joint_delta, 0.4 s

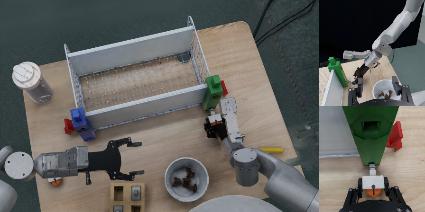R joints -7 32 -39 -101 49 19 -41, 394 -178 34, 72 0 -70, 0 -100 0, 40. L joints -63 69 97 -101 -60 -27 -56, 290 86 303, -13 -97 -19, -99 15 -7, 59. Camera 110 77 1217, 30 -8 -95, -25 -97 0

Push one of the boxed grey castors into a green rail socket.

R519493502515505509507497 L500500500500500500500501
